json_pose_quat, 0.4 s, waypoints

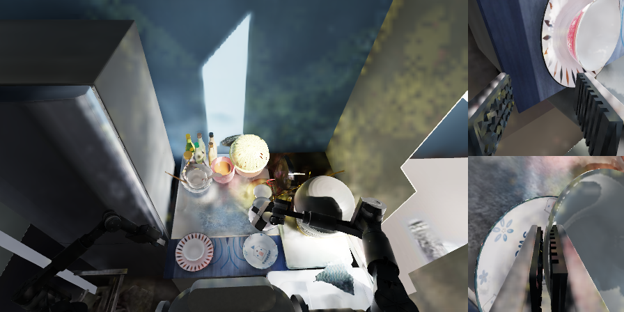R 555 -161 121, 57 18 -80, 71 -60 37, 4. L 403 334 133, -10 -55 -83, -14 -82 56, 39. Camera -48 8 1262, 66 -4 -75, -5 -100 1
{"right": {"position": [0.555, -0.161, 0.121], "rotation": [0.059, 0.839, 0.443, 0.311], "gripper": 0.004}, "left": {"position": [0.403, 0.334, 0.133], "rotation": [0.290, 0.953, -0.083, -0.025], "gripper": 0.039}}

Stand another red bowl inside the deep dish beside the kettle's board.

{"right": {"position": [0.545, -0.171, 0.111], "rotation": [0.061, 0.841, 0.441, 0.308], "gripper": 0.000}, "left": {"rotation": [0.289, 0.953, -0.084, -0.026], "gripper": 0.040}}
